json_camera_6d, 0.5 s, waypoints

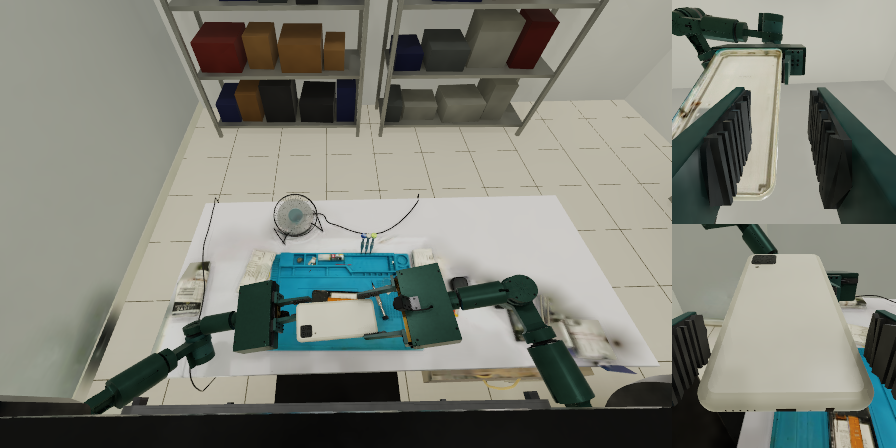R 66 189 575, -96 23 18, -9 -83 54, 78. L -70 190 629, 95 -23 -20, -9 -83 54, 28. Base. Camera 847, -1 -56 -83
{"right": {"position": [0.066, 0.189, 0.575], "rotation": [-0.271, -0.505, -0.819, -0.094, -0.833, 0.545], "gripper": 0.078}, "left": {"position": [-0.070, 0.190, 0.629], "rotation": [0.289, 0.501, 0.815, -0.086, -0.835, 0.544], "gripper": 0.028}, "base": [0.000, 0.000, 0.000]}

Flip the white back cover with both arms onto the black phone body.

{"right": {"position": [0.066, 0.191, 0.577], "rotation": [-0.269, -0.506, -0.819, -0.097, -0.832, 0.546], "gripper": 0.072}, "left": {"position": [-0.108, 0.191, 0.628], "rotation": [0.299, 0.537, 0.789, -0.075, -0.811, 0.580], "gripper": 0.028}, "base": [0.000, 0.000, 0.000]}
